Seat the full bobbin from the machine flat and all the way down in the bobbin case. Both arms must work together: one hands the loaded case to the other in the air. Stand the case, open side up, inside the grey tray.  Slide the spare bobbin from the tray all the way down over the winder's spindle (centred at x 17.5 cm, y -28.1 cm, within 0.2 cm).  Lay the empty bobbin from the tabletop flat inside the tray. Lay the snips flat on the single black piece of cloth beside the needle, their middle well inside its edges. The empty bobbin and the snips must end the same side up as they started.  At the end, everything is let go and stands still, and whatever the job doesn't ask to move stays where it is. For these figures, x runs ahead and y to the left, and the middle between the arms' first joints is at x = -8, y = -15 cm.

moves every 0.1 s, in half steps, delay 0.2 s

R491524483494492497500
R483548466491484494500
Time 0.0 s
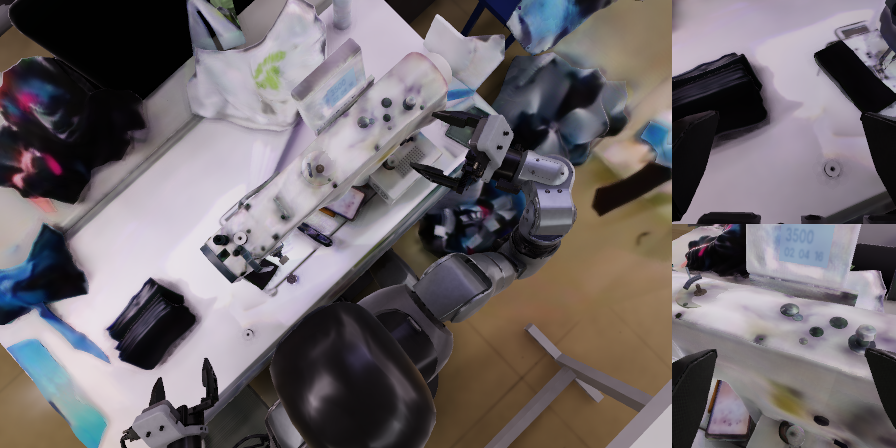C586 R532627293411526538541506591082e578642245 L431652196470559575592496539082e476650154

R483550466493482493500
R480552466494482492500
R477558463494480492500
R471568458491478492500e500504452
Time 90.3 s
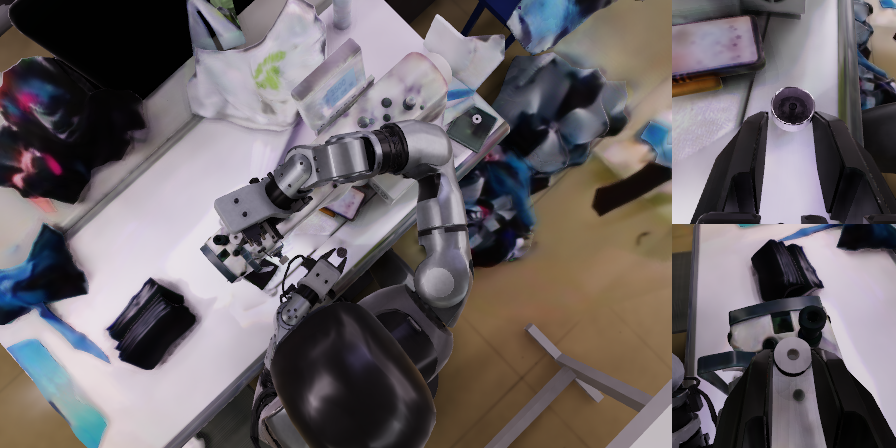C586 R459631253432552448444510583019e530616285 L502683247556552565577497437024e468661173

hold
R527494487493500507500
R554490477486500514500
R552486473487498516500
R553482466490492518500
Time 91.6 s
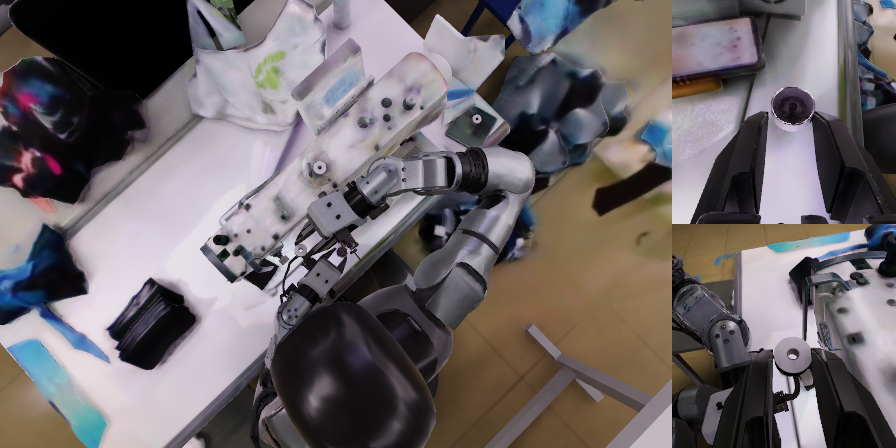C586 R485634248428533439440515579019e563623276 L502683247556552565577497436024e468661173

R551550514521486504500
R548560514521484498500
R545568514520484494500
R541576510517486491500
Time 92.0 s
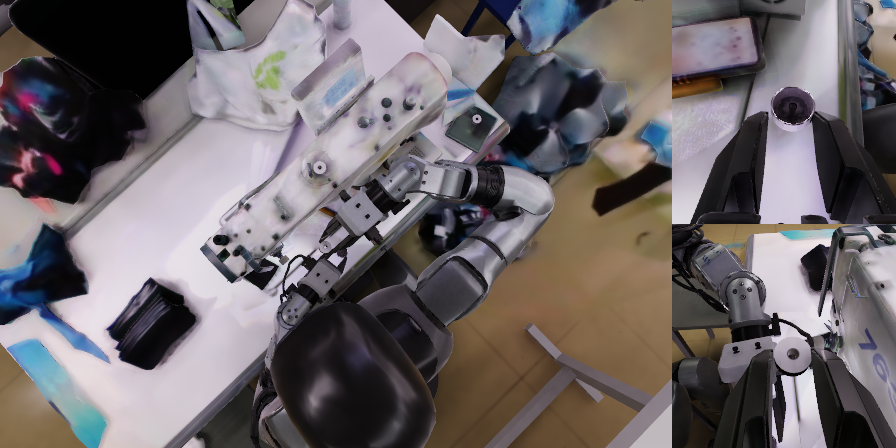C586 R495641250431535436434506575019e572627268 L502683247556552565577497436024e468661173

R537584503515486487500
R533586498514488486500
R525586488511488486500
R518582481508490486500
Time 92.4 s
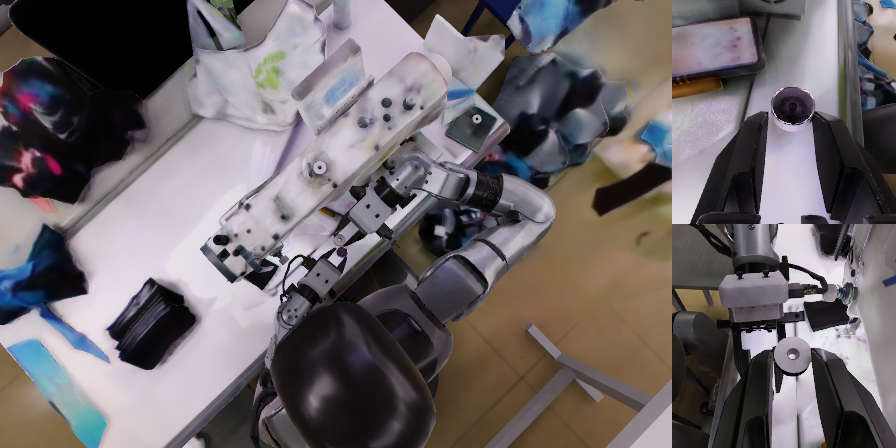C586 R501653253437545437429500570019e574631265 L502683247556552565577497436024e468661173

R514572477506490486500
R513556479503492489500
R505544477500494492500
R501536476499496493500
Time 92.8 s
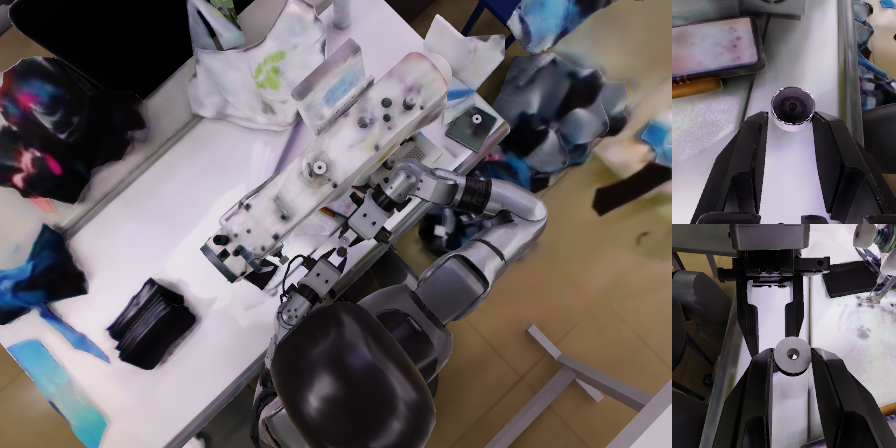C586 R503666252444554437426501567019e573634264 L502683247556552565577497436024e468661173

R500530475497498494500
R504528476497498494500
R504524479
R503520480
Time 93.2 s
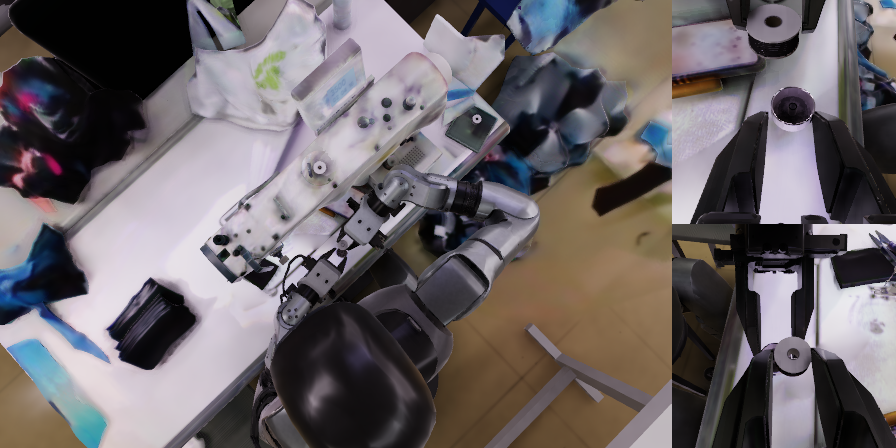C586 R502671250446556437425501566019e571637264 L502683247556552565577497436024e468661173

R503518480
R503516480497496497500
R503516480
R503512480
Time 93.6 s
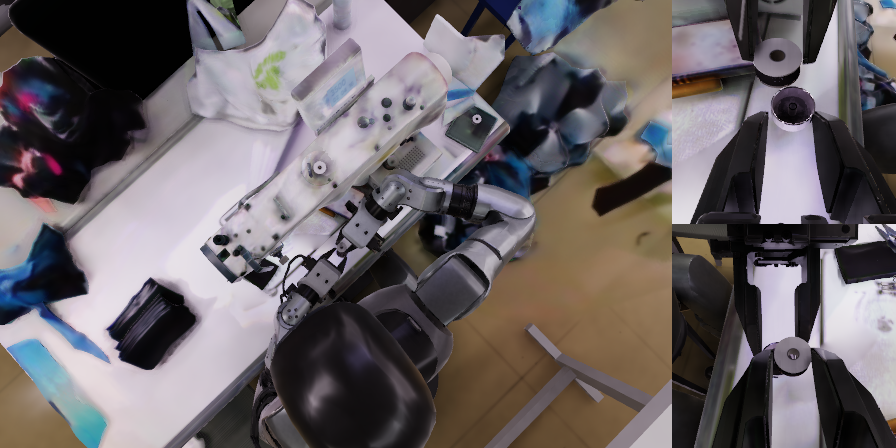C586 R502674249446556437425502566019e571638264 L502683247556552565577497436024e468661173

R504510482
R506506483
R507506484
R506504486
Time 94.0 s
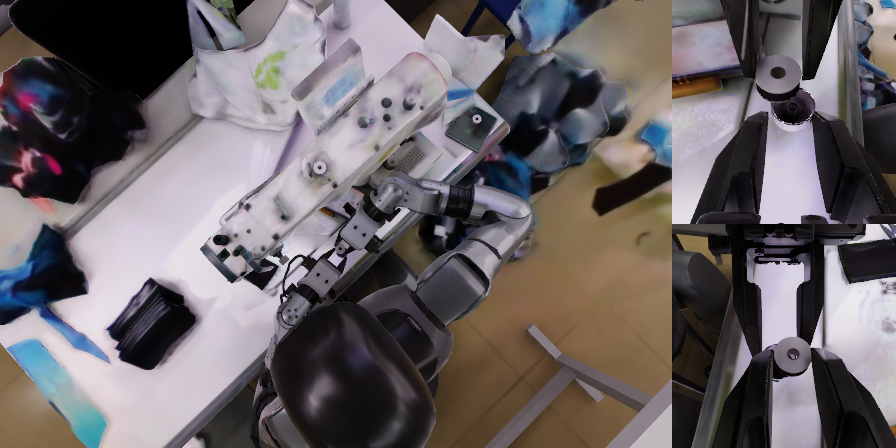C586 R501675248447557437424502565019e570639264 L502683247556552565577497436024e468661173

R507504484
R506502489
R503500491
R501500496
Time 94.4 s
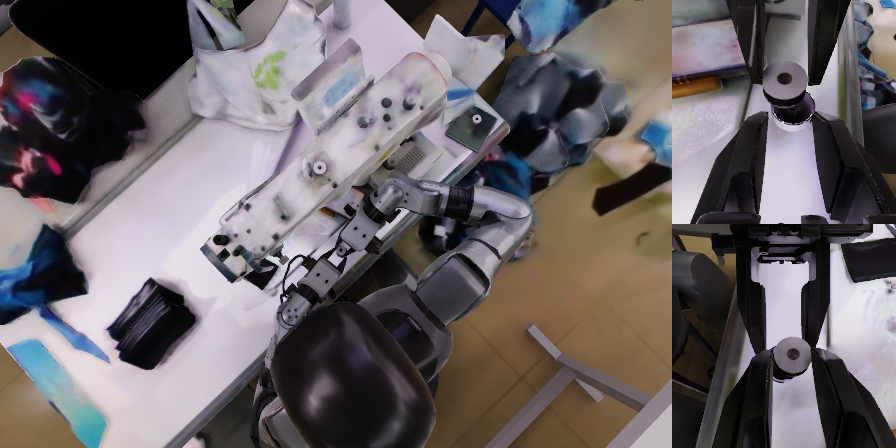C586 R501676247448557436424503565019e570639264 L502683247556552565577497436024e468661173

hold
hold
hold
hold
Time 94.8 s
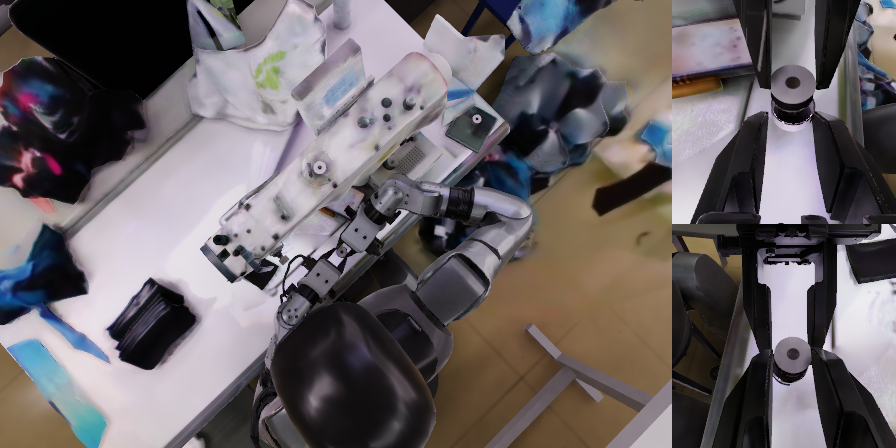C586 R502676247448556436424503565019e570639263 L502683247556552565577497436024e468661173

R501506499
R503510500
R501510501
R503510503
R501510501
R500510503
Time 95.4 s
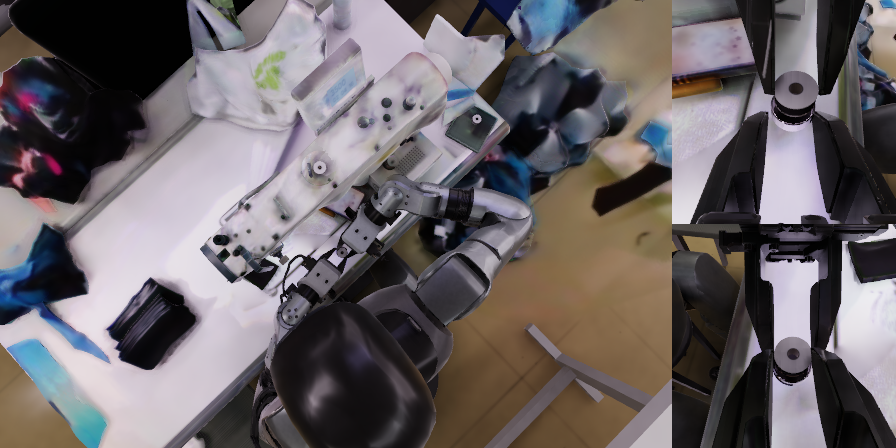C586 R502677246448556435423503564019e570640263 L502683247556552565577497436024e468661173

R500510503
R500508503
R500508503
R500508503
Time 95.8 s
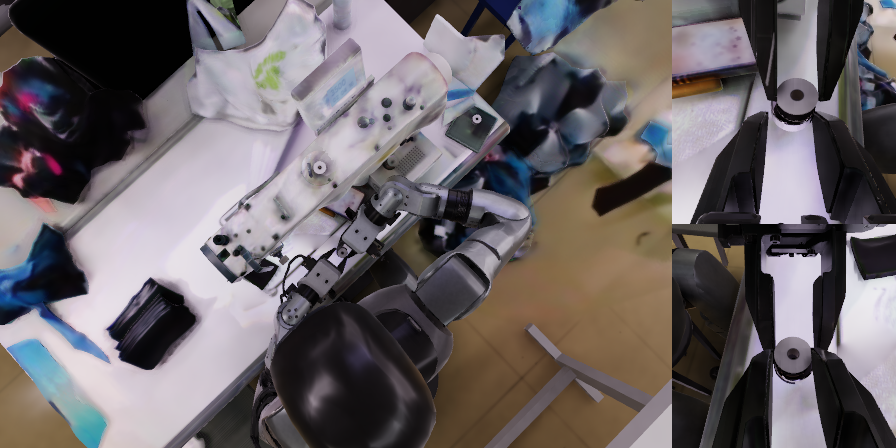C586 R502678246448556435423503564019e570640263 L502683247556552565577497436024e468661173

R500510503
R500508503
R500506503
R501506504 L501496501
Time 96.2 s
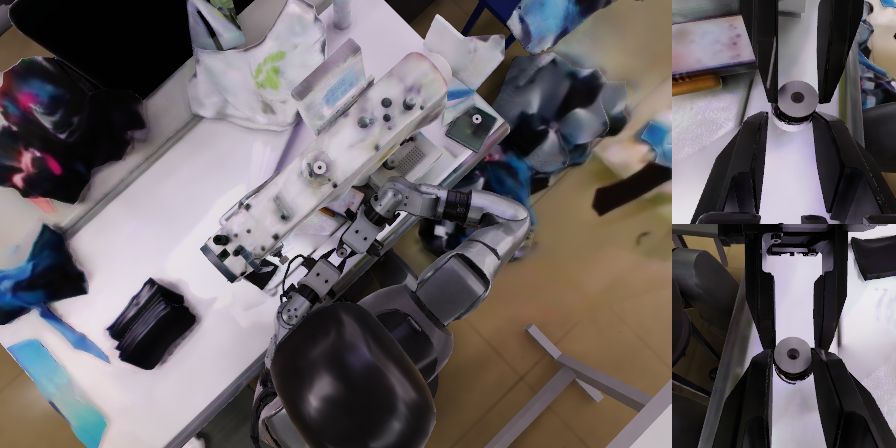C586 R502679246448555435423503564019e570641262 L502684247555552565577497437024e468661173

R501506504 L501496501
R501504504 L501496501
R501504504
R501504504
